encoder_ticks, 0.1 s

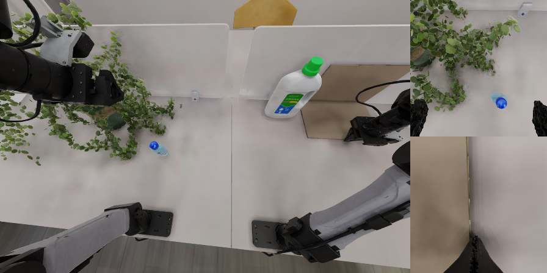R joints -41 130 103 -60 -2 49, 340 -512 13, 4 0 -100, -100 0 -4, 1. L joints 12 76 98 -83 7 11, 276 271 303, 48 -2 -88, -2 -100 1, 94. Camera 65 -3 549, 43 8 -90, 8 -100 -5
1586,3529,3215,1360,2030,2609,1,2186,2915,3163,1101,2126,2174,94

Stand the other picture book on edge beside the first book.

1582,3502,3209,1409,1975,2601,2,2186,2915,3163,1101,2126,2174,94
